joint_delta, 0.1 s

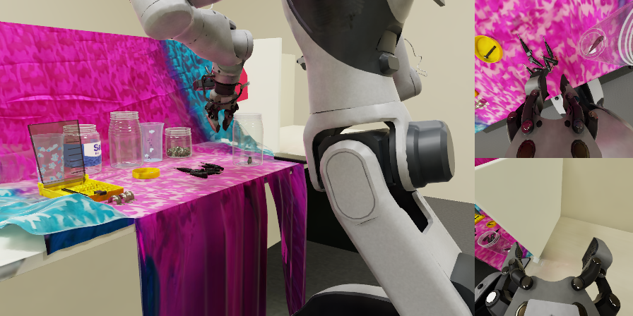R joints -96 -69 149 -117 -13 -47 73, 351 -452 340, 89 37 -28, 37 -93 -3, 121. L joints 24 -45 1 -125 18 54 -50, 318 81 139, 33 -20 -92, -44 -90 4, 21. Camera -429 1017 274, 58 -79 -19, -81 -59 0

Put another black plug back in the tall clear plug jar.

L532504480535471527498506
